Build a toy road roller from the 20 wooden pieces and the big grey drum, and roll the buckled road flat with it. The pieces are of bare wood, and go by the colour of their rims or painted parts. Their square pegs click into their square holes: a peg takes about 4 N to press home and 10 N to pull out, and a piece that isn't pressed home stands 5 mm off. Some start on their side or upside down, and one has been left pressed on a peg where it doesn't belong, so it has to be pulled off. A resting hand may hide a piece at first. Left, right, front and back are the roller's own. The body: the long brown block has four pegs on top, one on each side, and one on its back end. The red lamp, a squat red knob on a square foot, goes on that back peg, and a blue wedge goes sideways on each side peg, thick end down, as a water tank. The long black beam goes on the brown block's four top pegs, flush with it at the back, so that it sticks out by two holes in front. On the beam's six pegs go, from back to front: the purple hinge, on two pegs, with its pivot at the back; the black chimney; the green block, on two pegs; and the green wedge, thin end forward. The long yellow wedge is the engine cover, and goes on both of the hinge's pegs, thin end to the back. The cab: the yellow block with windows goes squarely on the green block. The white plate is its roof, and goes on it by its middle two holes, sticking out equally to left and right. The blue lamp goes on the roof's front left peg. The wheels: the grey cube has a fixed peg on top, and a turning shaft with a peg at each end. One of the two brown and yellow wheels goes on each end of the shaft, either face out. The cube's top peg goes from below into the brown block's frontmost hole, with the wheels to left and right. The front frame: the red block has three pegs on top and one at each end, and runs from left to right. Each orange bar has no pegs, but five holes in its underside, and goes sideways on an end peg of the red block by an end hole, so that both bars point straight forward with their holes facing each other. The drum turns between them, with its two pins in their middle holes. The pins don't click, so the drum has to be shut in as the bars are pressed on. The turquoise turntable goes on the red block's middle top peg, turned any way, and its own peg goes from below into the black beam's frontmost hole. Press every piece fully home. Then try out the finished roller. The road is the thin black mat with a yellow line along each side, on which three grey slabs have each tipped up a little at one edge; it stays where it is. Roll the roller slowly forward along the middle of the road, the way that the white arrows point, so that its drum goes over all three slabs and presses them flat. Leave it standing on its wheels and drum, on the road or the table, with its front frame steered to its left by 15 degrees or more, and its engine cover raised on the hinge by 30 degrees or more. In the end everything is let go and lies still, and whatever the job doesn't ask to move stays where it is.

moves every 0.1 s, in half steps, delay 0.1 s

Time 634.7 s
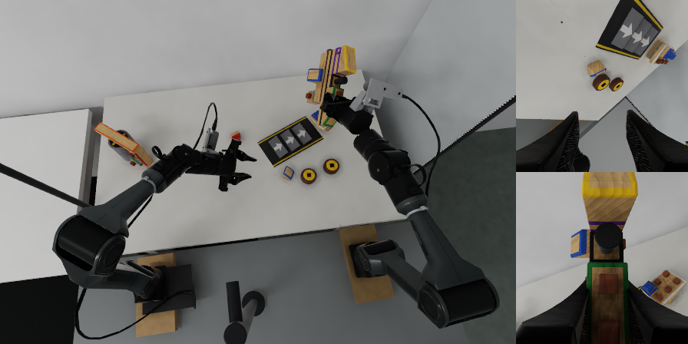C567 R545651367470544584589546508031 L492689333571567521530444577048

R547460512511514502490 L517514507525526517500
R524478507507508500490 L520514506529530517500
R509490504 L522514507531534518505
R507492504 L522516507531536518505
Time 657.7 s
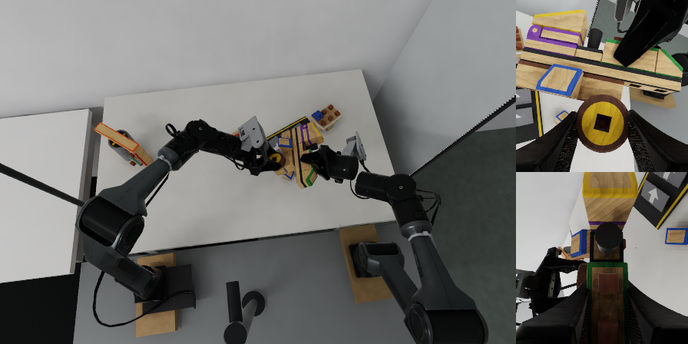C567 R528673331422552536547586477031 L508675332583556498522464410051

R504508501 L497490508
R503508499 L497490508
R503508499 L498492506
R503508499 L501492503
R503506499 L501492503
R503506499 L499492504
R503506499 L499492502
R503506499 L499494502
R503504499 L499494502
R501504498 L499494502
R501504498 L499494502
R501504498 L499496502
R501504498 L499496502
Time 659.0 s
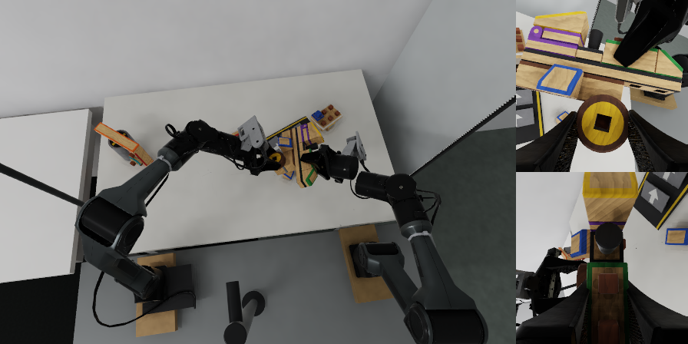C567 R528673332422552536546586477031 L508674333583556499523464409051

R501504498 L499496502
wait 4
R498500499 L502500497
R498498499500500500490 L503504495499502502490
R497496501501500503490 L502506494
R498494503 L502506494498502503490
R499496502 L502506494
R497494501 L502506494
R497494501 L502508494499502502520
R497496501 L503508495499504502520
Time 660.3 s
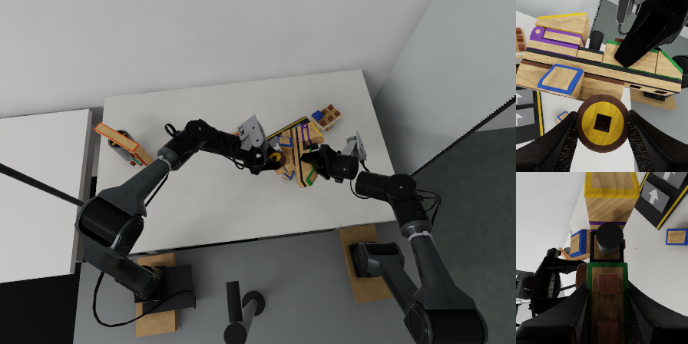C567 R528673332422551536546586477031 L508674333583556499523464410053

R499496502 L502508494499504502516
R498484506502504504490 L501526488496504507500
R498474511506504506490 L498538484493504507500
R498476511506504506490 L500536486493504507500
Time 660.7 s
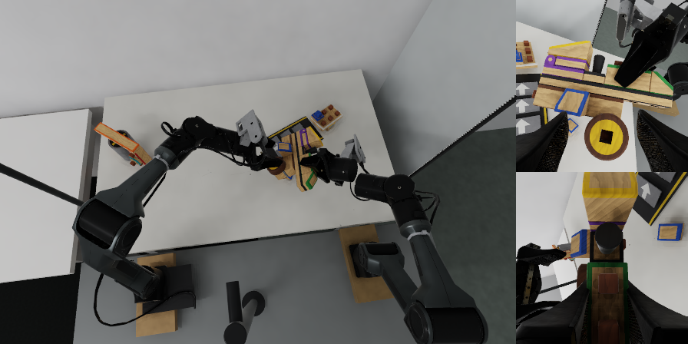C567 R528677330423554533549584476031 L508670335584554502524466409069

R499478512506504506490 L501528488494504506500
R501482510505504503490 L477504495497504505500
R501488506 L453482498
R501494503 L436466499
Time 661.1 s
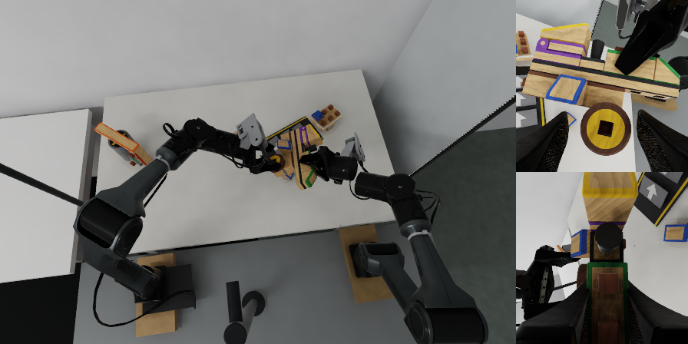C567 R527674331422552534547585476031 L507673333583556499523464410069

L426452499
R528504519503508488490 L450460496
R555512534507512476490 L474474495
R550512530507512476490 L492486497
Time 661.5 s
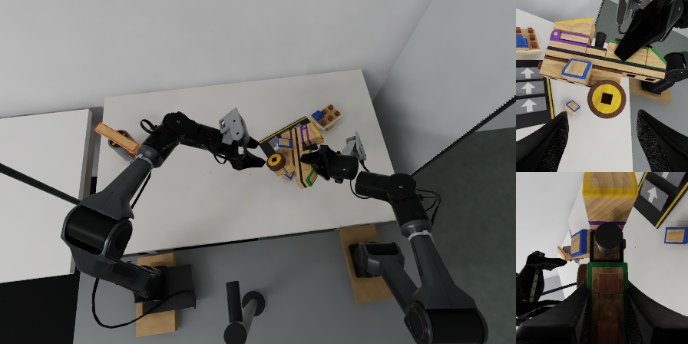C567 R529674332423553536548585477031 L497668333582557499524464410069

R561518531507512471490 L510510507507510504500
R571520535505514467490 L522528514514520512500
R564518530504514472490 L523530515512520510500
R571516530503514471490 L526540515513522513500
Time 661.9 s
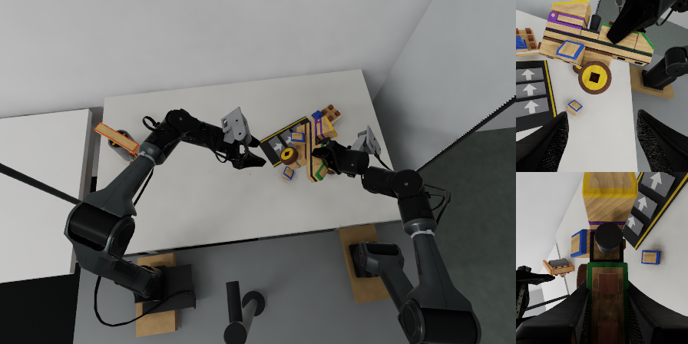C567 R537675337434561543558578478031 L498670335580560497520468407069

R582518535502518468490 L528546516514524514500
R574516532503516471490 L524538514514522512500
R579516528501518469490 L524542514514524512495
R590514531502520468490 L526544515514526514495
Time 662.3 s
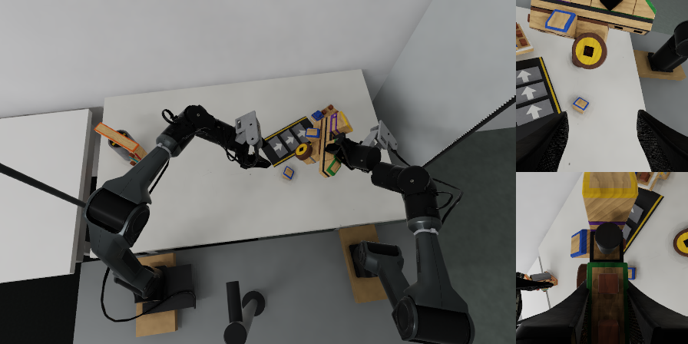C567 R548676340446569548568569476031 L503678338574567491509476403067

R584512529503518471490 L523538513514522512500
R589510528502520468490 L524542511516522513493
R598506526502520465490 L526544512517524514493
R592504525502520468490 L524536511517522511500
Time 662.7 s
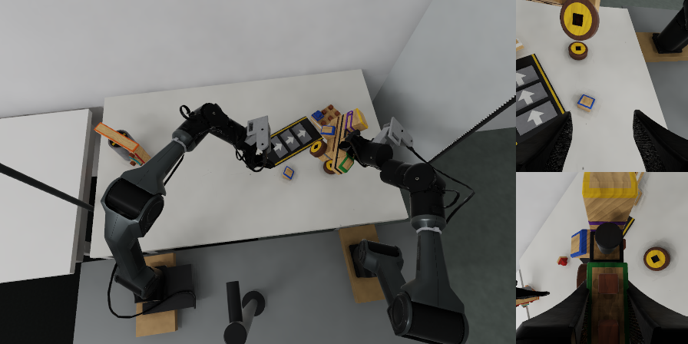C567 R557676343458575552574561472031 L506685340568572487500482402060

R599502525502522468490 L522540510517524511493
R605500522502524465490 L522544510518526512494
R599498520502522468490 L519538510517524511500
R576498516502518475490 L521542509517524511500
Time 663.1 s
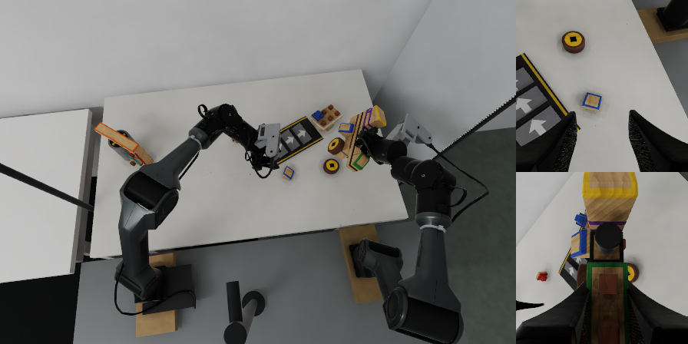C567 R571675345475580554580549465031 L511696341560578483486490401053

R551500514504512483490 L521538509517524511500
R536500514503510488490 L521536509517524511500
R533500515505508489490 L513518506513516506500
R532500514505508489490 L508512506511514505500
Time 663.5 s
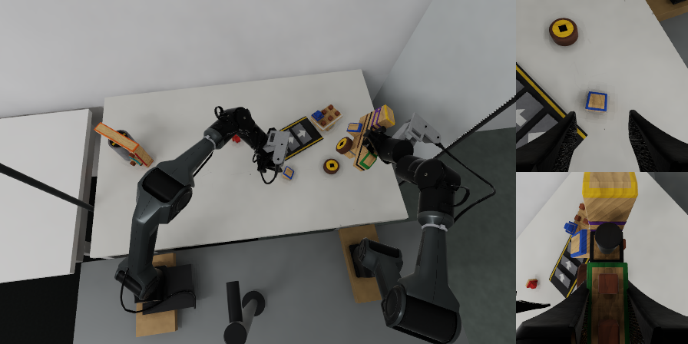C567 R573675345478581554581547464031 L514704342553583481475494403053

R532500514505508489490 L507506507512512503500
R529500514504508491490 L507506507512512503500
R523498513504506493490 L507504504511512505500
R513498509503504495490 L507502504511510505500
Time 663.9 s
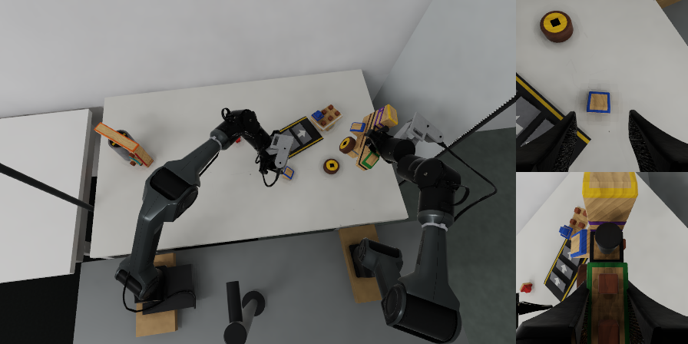C567 R575676346482581555582544462031 L515707343550584481471496405053

R507496504 L507500504511510502500
L507500504511510502500
L506498506511510502500
L503492507511508502500
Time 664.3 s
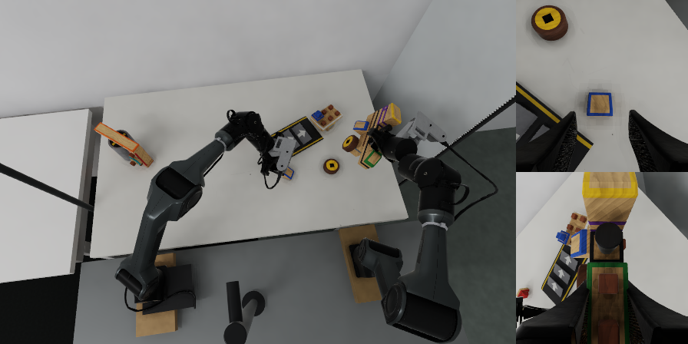C567 R577676346484581556582543461031 L516711343548586480466497406053

L501486506509504501500
L499482504507502500500
L499482504506502499500
L499482504506502499500
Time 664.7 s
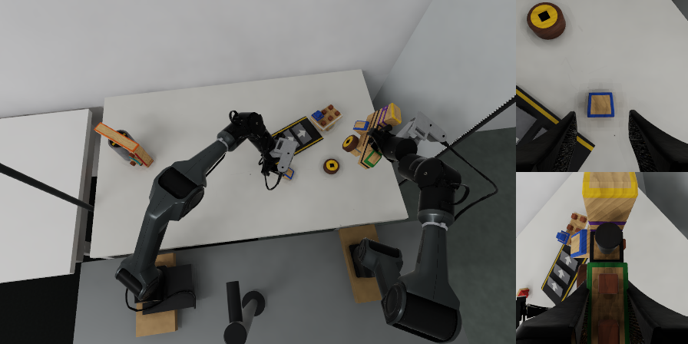C567 R577676346484581556582543462031 L517712343547586480465498406053

L499482504506502499500
L499482504506502499500
L499484504
L501486503
L502488501
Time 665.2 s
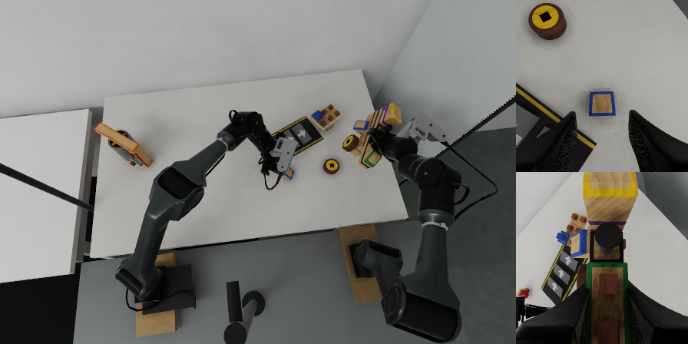C567 R577676347484581556582543462031 L516711343546587481464499407053

L500494500
hold
hold
hold
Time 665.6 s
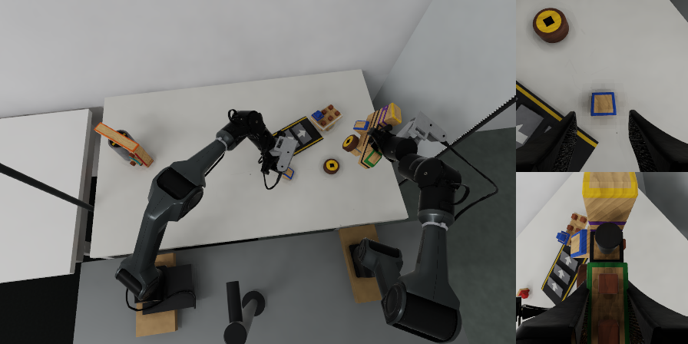C567 R577676347484581556582543462031 L516709344547586482464500407053

hold
L507522497
L513538494
L515544495
L516550498
L514550497
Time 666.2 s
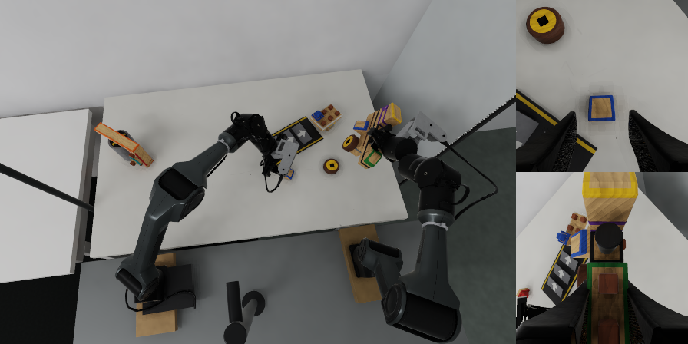C567 R577676347484581556582543462031 L518712342546587482462501407053

L513544499
L511538498
L508530498
L508528498
